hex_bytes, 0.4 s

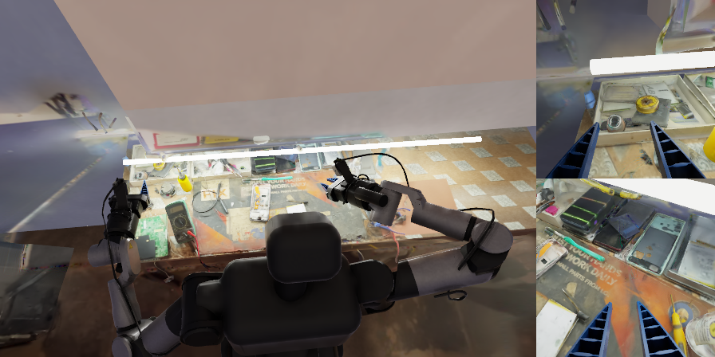R 183 1053 529, -49 66 57, 78 5 62, 27. L -483 1016 515, -7 27 96, 100 5 6, 52. Camera 1145, -2 89 46, 100 2 0

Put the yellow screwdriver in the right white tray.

508ACE6C861B6CC74DB928008008008008008007CE
